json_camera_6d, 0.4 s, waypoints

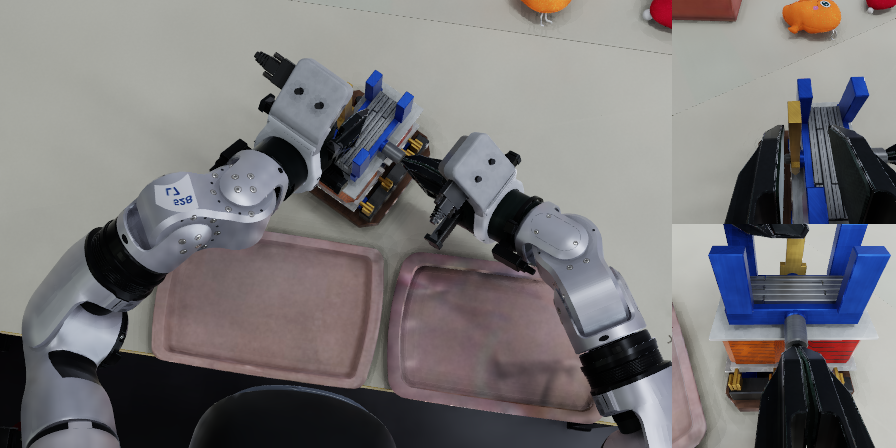R 72 -55 863, -74 -45 50, 60 -77 20, 0. L 11 -106 830, 53 -53 66, 79 59 -17, 25. Camera 916, 0 -25 -97
{"right": {"position": [0.072, -0.055, 0.863], "rotation": [-0.296, -0.448, -0.843, 0.604, -0.772, 0.198], "gripper": 0.000}, "left": {"position": [0.011, -0.106, 0.830], "rotation": [0.295, -0.611, -0.735, 0.794, 0.585, -0.167], "gripper": 0.025}}

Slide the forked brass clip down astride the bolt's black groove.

{"right": {"position": [0.073, -0.055, 0.862], "rotation": [-0.305, -0.444, -0.843, 0.605, -0.773, 0.189], "gripper": 0.000}, "left": {"position": [0.008, -0.111, 0.824], "rotation": [0.289, -0.605, -0.742, 0.804, 0.574, -0.155], "gripper": 0.028}}
